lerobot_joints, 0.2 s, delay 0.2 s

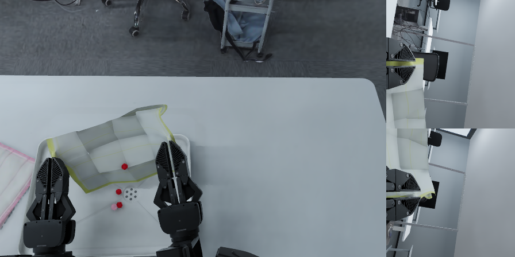R joints -12 -24 68 -106 5 -3 -60, 415 39 208, 93 20 30, 14 -97 20, 10. L joints 34 21 -7 -111 17 -34 15, 393 279 171, 97 7 22, 4 -99 14, 9. Camera 152 -3 784, 47 0 -88, 0 -100 0
{"right_j1.pos": -11.9, "right_j2.pos": -24.1, "right_j3.pos": 67.5, "right_j4.pos": -105.9, "right_j5.pos": 5.2, "right_j6.pos": -3.2, "right_j7.pos": -60.0, "right_grip.pos": 9, "left_j1.pos": 33.6, "left_j2.pos": 20.8, "left_j3.pos": -7.5, "left_j4.pos": -110.6, "left_j5.pos": 17.2, "left_j6.pos": -34.1, "left_j7.pos": 14.6, "left_grip.pos": 8}

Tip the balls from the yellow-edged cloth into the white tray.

{"right_j1.pos": -12.8, "right_j2.pos": -25.6, "right_j3.pos": 67.4, "right_j4.pos": -109.9, "right_j5.pos": 7.3, "right_j6.pos": 0.8, "right_j7.pos": -58.9, "right_grip.pos": 0, "left_j1.pos": 32.5, "left_j2.pos": 19.6, "left_j3.pos": -8.3, "left_j4.pos": -109.8, "left_j5.pos": 18.6, "left_j6.pos": -37.0, "left_j7.pos": 13.8, "left_grip.pos": 0}
